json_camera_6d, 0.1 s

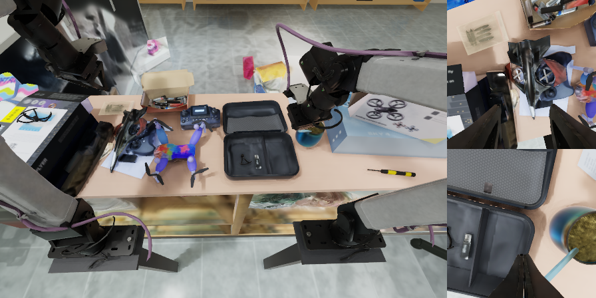R 214 -70 573, -9 30 95, 96 -24 16, 0. L -352 -175 528, 7 35 93, 97 21 -15, 45. Camera 558, 1 -56 -83
{"right": {"position": [0.214, -0.070, 0.573], "rotation": [-0.278, -0.922, 0.268, 0.957, -0.241, 0.165], "gripper": 0.000}, "left": {"position": [-0.352, -0.175, 0.528], "rotation": [0.250, -0.913, 0.323, 0.966, 0.212, -0.147], "gripper": 0.045}}

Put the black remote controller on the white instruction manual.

{"right": {"position": [0.228, -0.052, 0.560], "rotation": [-0.492, -0.842, 0.222, 0.857, -0.423, 0.293], "gripper": 0.000}, "left": {"position": [-0.311, -0.182, 0.548], "rotation": [0.482, -0.832, 0.276, 0.866, 0.405, -0.292], "gripper": 0.048}}
